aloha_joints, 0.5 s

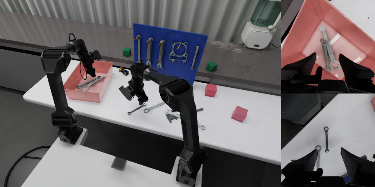R joints 51 118 -93 -1 64 -91, 273 34 92, 6 9 -99, 57 81 11, 69. L joints 16 113 -85 -10 59 65, 403 394 103, 19 -7 -98, -73 -68 -9, 70. Camera -303 -180 765, 66 22 -72, 32 -95 0
[0.273, 1.967, -1.484, -0.169, 1.025, 1.127, 0.70, 0.888, 2.054, -1.628, -0.011, 1.123, -1.584, 0.69]

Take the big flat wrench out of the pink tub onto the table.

[0.238, 1.924, -1.311, -0.020, 0.830, 0.800, 0.37, 0.888, 2.054, -1.628, -0.011, 1.123, -1.584, 0.70]
